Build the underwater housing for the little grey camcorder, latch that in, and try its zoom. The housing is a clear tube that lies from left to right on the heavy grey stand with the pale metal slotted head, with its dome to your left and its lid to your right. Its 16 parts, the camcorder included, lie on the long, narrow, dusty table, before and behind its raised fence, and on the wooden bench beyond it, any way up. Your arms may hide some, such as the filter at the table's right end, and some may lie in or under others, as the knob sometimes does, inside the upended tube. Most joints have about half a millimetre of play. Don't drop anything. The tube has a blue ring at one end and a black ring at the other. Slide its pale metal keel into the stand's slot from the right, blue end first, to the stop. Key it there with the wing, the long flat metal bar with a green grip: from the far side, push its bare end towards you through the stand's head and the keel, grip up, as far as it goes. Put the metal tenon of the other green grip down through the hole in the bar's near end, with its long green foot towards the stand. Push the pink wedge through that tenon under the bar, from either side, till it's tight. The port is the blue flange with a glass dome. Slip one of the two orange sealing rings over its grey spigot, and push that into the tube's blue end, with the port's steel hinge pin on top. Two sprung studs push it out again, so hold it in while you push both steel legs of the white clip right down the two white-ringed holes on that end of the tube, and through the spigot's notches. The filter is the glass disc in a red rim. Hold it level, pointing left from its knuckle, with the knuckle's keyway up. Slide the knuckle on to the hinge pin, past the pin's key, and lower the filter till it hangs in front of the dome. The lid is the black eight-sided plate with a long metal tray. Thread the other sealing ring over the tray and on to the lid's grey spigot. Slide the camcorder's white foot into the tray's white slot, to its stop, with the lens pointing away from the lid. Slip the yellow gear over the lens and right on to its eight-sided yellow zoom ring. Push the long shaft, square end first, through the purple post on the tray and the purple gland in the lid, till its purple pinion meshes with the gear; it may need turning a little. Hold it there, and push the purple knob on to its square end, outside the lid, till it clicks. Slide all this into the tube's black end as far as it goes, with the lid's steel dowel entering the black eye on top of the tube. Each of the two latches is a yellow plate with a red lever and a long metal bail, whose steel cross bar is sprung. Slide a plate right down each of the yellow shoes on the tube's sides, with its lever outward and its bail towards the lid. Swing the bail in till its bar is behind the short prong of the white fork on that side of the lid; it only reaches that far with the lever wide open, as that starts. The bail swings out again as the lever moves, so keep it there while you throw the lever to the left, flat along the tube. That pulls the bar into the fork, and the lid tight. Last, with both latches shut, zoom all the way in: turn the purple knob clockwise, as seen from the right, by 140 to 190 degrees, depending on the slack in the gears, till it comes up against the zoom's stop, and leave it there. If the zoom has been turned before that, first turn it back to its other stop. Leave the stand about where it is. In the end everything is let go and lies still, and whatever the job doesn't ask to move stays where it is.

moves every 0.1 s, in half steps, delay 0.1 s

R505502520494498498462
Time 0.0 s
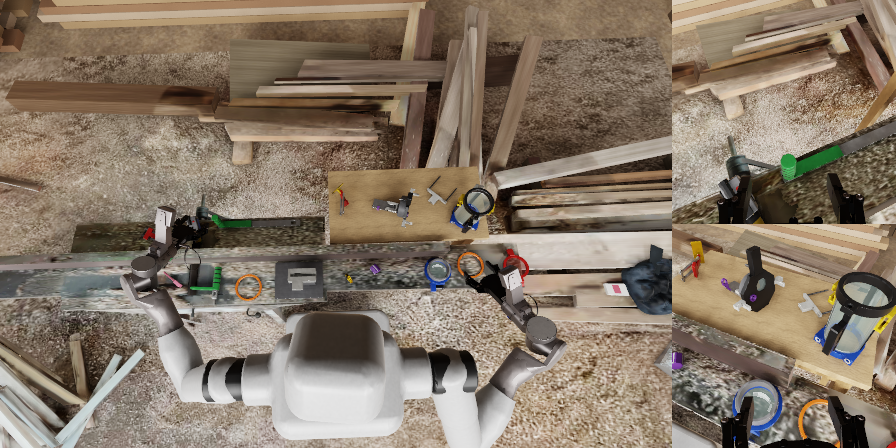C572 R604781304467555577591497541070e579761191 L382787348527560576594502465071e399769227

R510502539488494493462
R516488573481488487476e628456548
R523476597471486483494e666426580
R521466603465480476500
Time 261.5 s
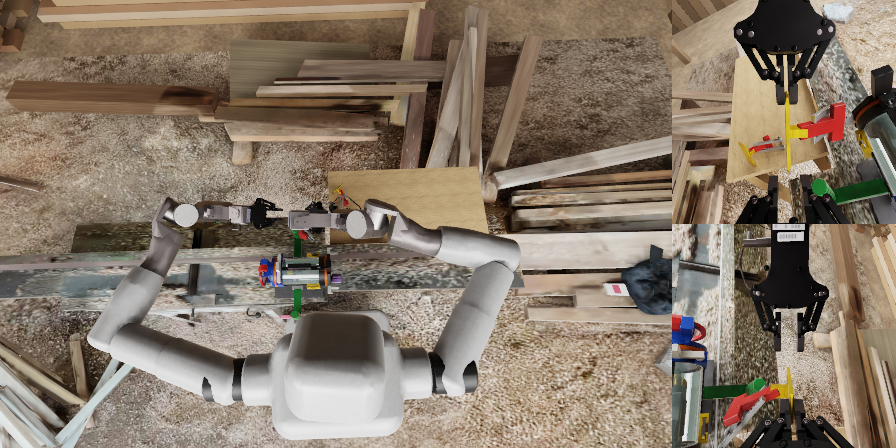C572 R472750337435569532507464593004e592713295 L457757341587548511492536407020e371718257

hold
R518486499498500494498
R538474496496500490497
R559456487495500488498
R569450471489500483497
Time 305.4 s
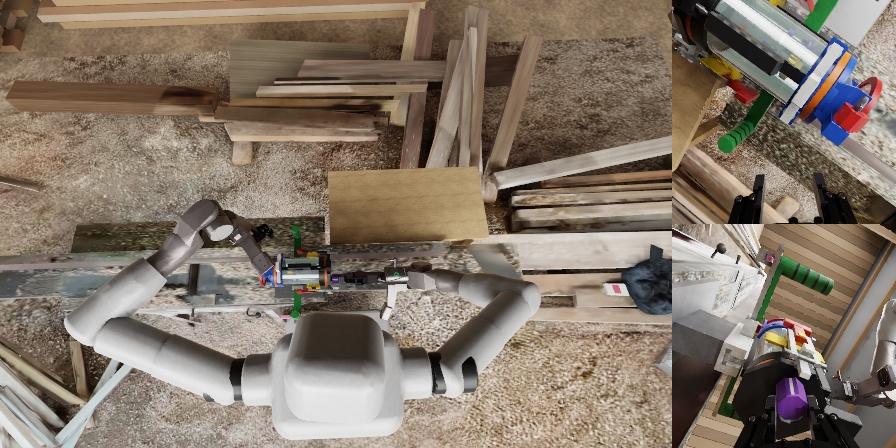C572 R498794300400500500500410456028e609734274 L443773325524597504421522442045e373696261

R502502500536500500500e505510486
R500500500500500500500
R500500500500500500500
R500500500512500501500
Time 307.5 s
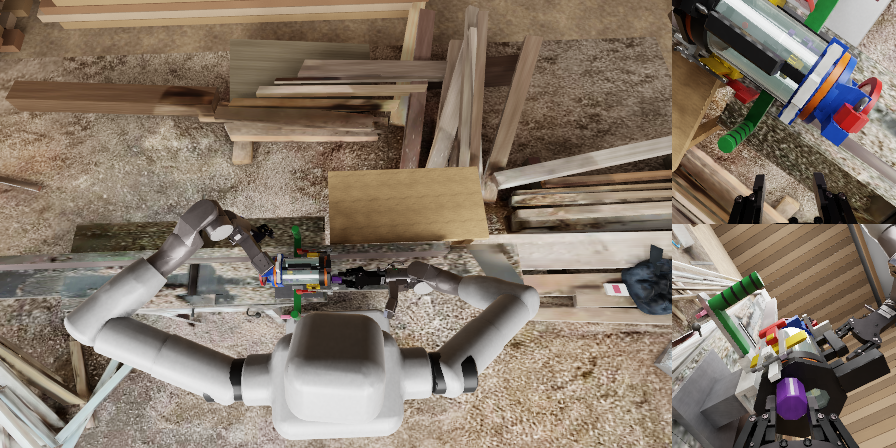C572 R498794300400499501501416554028e609736272 L443773325524597504421522442045e373696261

R500498500444498499500e498498504
R498498500444498499500e498496508
R500498502442500501500
R500498500442498503500
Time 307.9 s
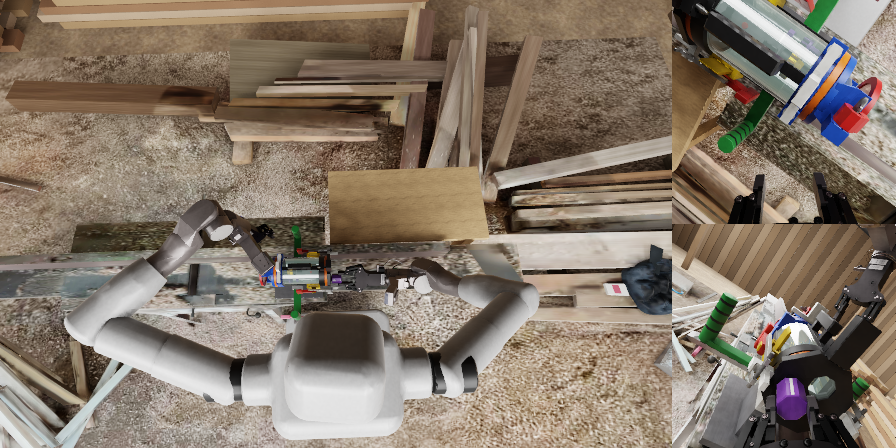C572 R498794300400499502502448586028e608735274 L443773325524597504421522442045e373696261

R500498500444498501500
R498498500444498499500e491484518
R498498498444498499500e498492506
R500496500444500501500
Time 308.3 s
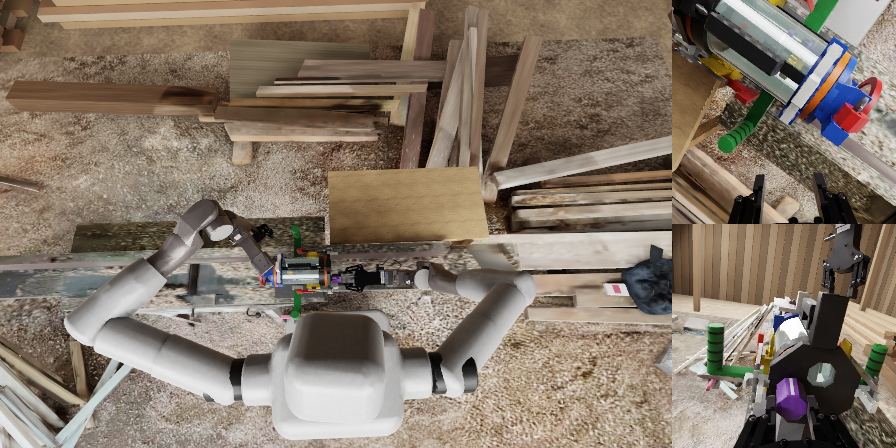C572 R498794300400499501502491600028e606732279 L443773325524597504421522442045e373696261

R498496500442498503500
R498498500442498501500e511508483
R498498498444498501500e522514469
R502494500442502503500
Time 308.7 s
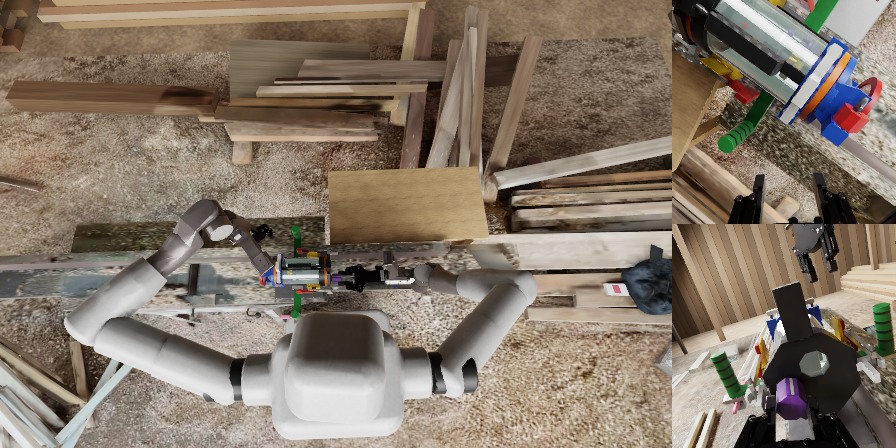C572 R498794300400499501500534594028e606731279 L443773325524597504421522442045e373696261

R502496500446500503500
R502496500450500502500
R500498500458500500500e509504486
R500496500464500502500e509506484
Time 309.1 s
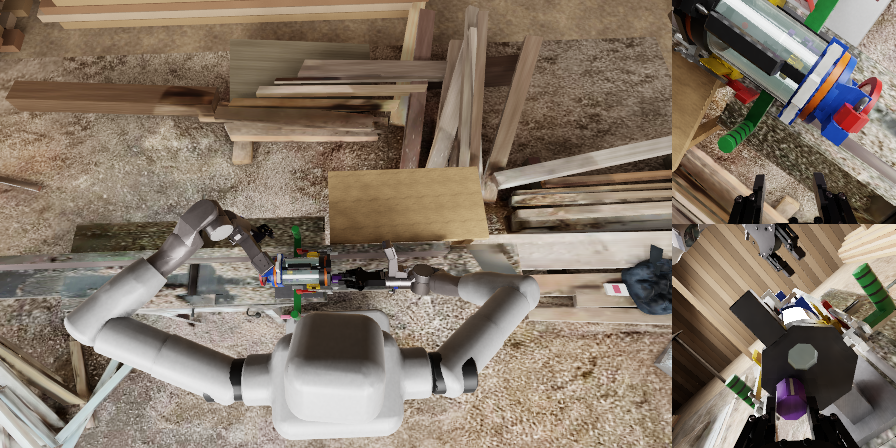C572 R498794299400499501500569573028e608732277 L443773325524597504421522442045e373696261

R500496502464502502500
R500498502466500502500
R500498500466500502500
R500498502466500500500
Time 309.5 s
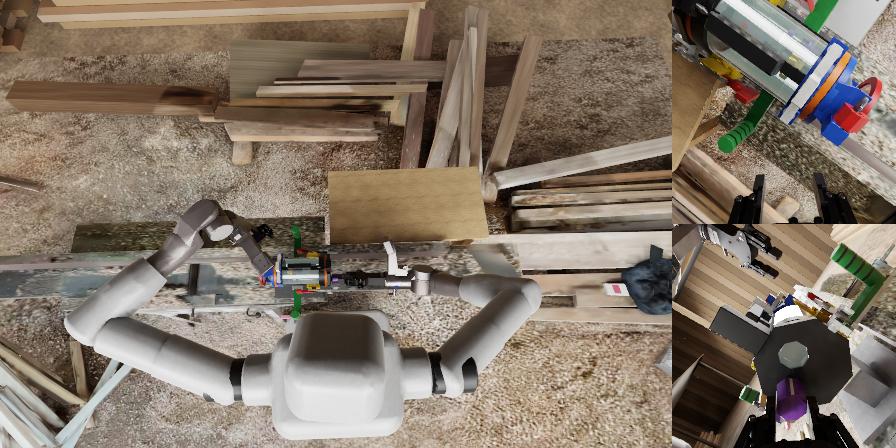C572 R498794300400498502499586551028e609732275 L443773325524597504421522442045e373696261

R500498502464500500500
R500498502464500502500e504504490
R500498500466500502500e504506490
R500500500500500500500
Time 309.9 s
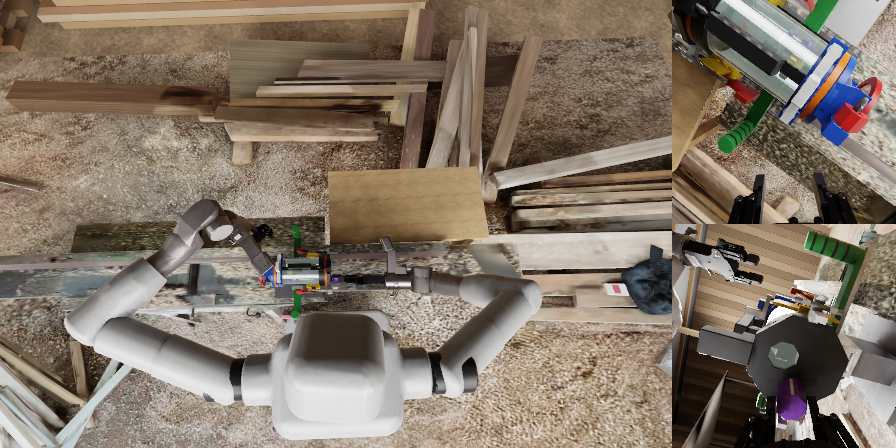C572 R498794300400498502499597526028e609733274 L443773325524597504421522442045e373696261

R500500500500500500500
R500500500490500502500
hold
hold
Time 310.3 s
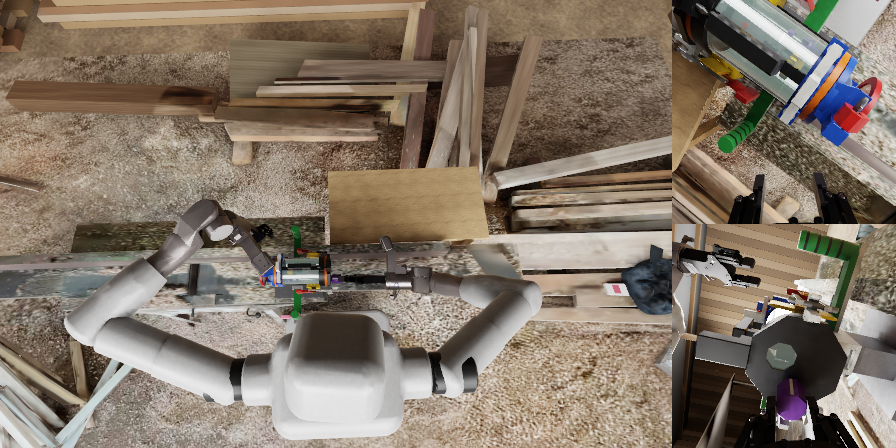C572 R498794300400498502498597523028e609733274 L443773325524597504421522442045e373696261

hold
hold
R500500500500500500514
R500500500500500500510
R500500500500500500505
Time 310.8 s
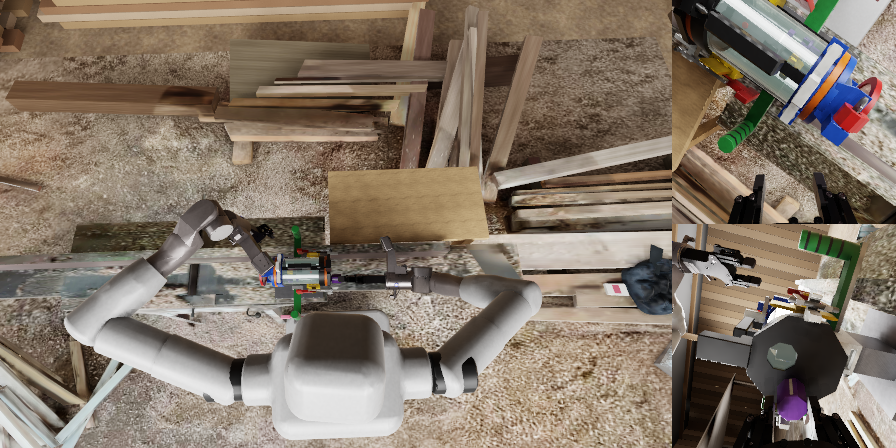C572 R498794300400497502498597523034e609733274 L443773325524597504421522442045e373696261

hold
hold
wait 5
R518502501
R536502500
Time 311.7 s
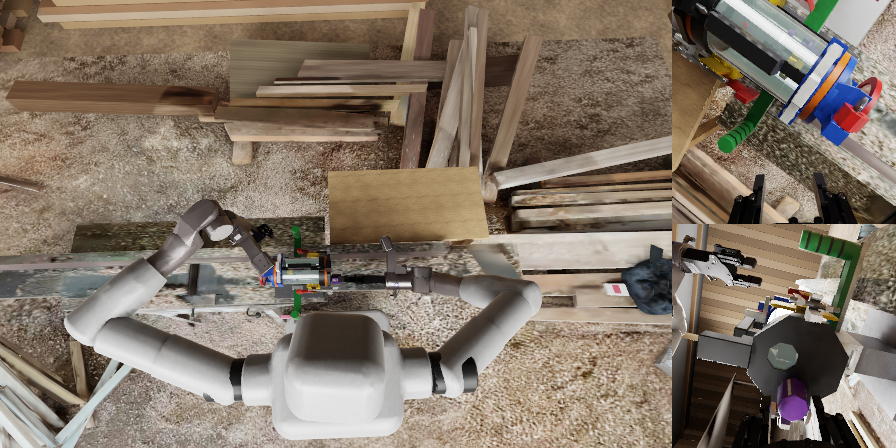C572 R498794299400497502497597523037e610733273 L443773325524597504421522442045e373696261

R556498501
R566492503
R568478503
R564468503e536470452
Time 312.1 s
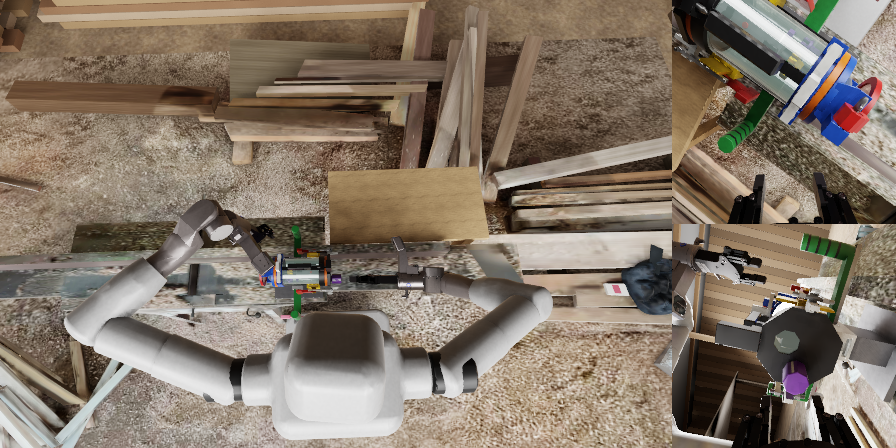C572 R509792299400497501497597522037e613729269 L443773325524597504421522442045e373696261

R546468504e530478457
R532474506
R516488499
R506494500
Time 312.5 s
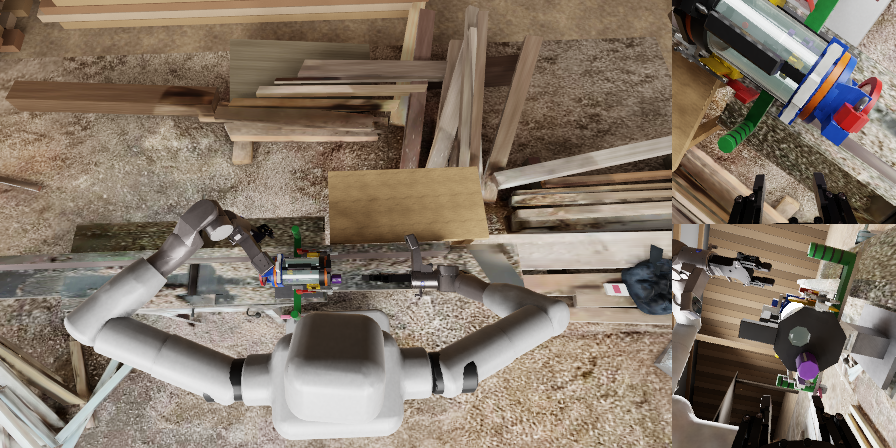C572 R517788299400498502498597522037e618725263 L443773325524597504421522442045e373696261

hold
hold
hold
hold
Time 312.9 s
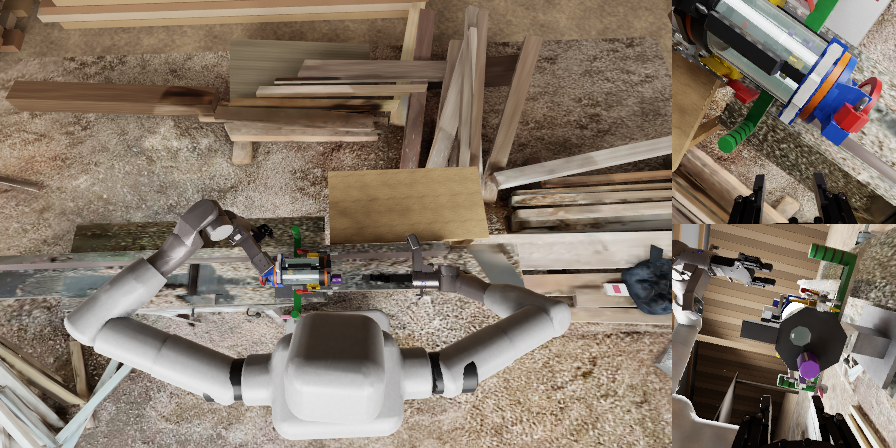C572 R517787299400497502498597522037e619725262 L443773325524597504421522442045e373696261

hold
hold
hold
hold
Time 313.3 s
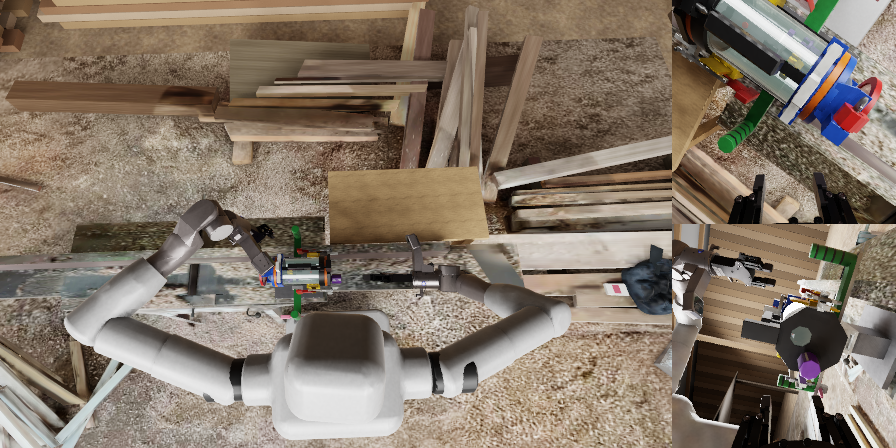C572 R517787299400497502498597523037e619725262 L443773325524597504421522442045e373696261

hold
hold
hold
hold
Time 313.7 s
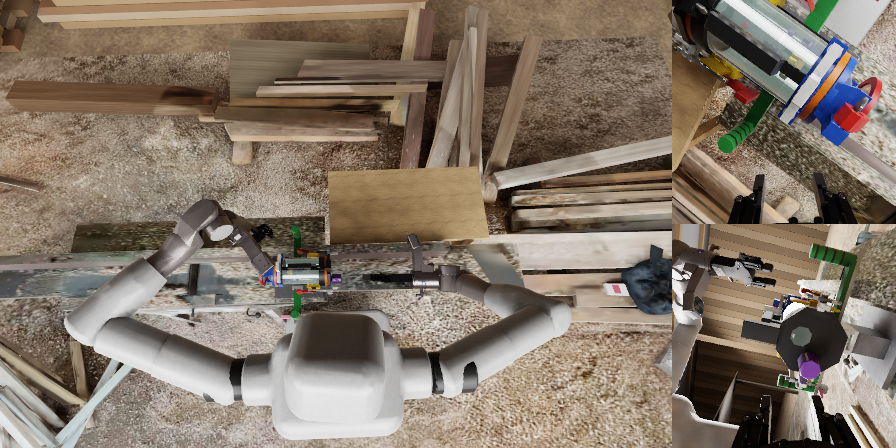C572 R517787299400497502498597523037e619725262 L443773325524597504421522442045e373696261

done
